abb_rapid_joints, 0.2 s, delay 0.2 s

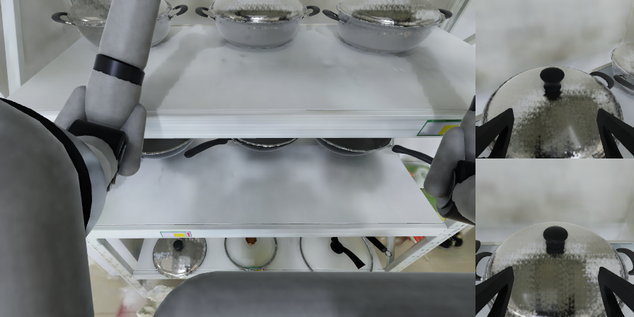R joints -33 15 25 -122 19 75 -11, 649 -323 167, 98 0 -18, 0 -100 0, 75. L joints -43 14 -3 -109 41 60 -1, 684 61 170, 85 -49 -18, -50 -86 -1, 76. Torso joints 702. Base. Camera 63 60 244, 70 0 -72, 0 -100 0
T_ROB_R: MoveAbsJ [-32.6,15.1,24.9,-122.0,18.9,75.3,-10.5], vmax, fine, tool0;
T_ROB_R: g_MoveTo 75.4;
T_ROB_L: MoveAbsJ [-43.3,14.1,-3.5,-109.3,41.1,59.9,-1.3], vmax, fine, tool0;
T_ROB_L: g_MoveTo 75.8;
Set_torso [702.3];
Set_base [0.0,0.0,0.0];

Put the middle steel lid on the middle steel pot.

T_ROB_R: g_MoveTo 76.9;
T_ROB_L: MoveAbsJ [-42.8,13.6,-2.8,-109.8,40.3,60.7,-1.6], vmax, fine, tool0;
T_ROB_L: g_MoveTo 76.6;
